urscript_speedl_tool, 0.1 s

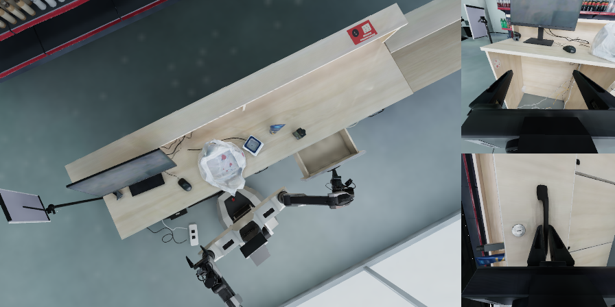R 733 1634 30, 4 33 94, 17 93 -33, 8. L -221 1487 -489, -61 -6 79, 80 -6 60, 106. Camera 1548, 0 100 9, 100 0 0

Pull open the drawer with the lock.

speedl(in_tool([0.015, 0.018, -0.035, 0.00, 0.00, 0.00]), a=5) # right
rq_move(255) # right
speedl(in_tool([0.000, 0.000, 0.000, 0.00, 0.00, 0.00]), a=5) # left
rq_move(0) # left
